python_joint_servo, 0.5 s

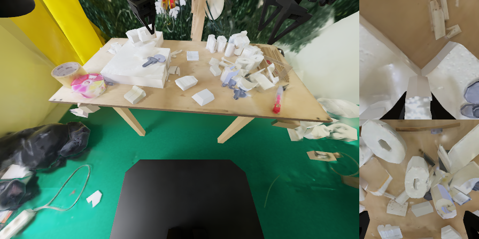R joints -117 37 123 -65 71 -63 -75, 618 -250 138, 1 11 -99, -99 10 1, 99. L joints 103 -16 -114 38 112 -37 -77, 748 146 104, 10 -15 -98, -83 -56 0, 20. Torso joints 300. Base. Camera 220 26 277, 50 0 -87, 0 -100 0
right.servo_j([-2.048, 0.646, 2.144, -1.136, 1.244, -1.098, -1.312])
right.gripper.move(0.099)
left.servo_j([1.801, -0.282, -1.983, 0.656, 1.955, -0.649, -1.352])
left.gripper.move(0.020)
torso.move(0.300)
base.move(0.000, 0.000, 0.000)

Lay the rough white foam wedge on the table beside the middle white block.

left.servo_j([1.858, -0.362, -1.986, 0.921, 1.948, -0.453, -1.286])
left.gripper.move(0.015)
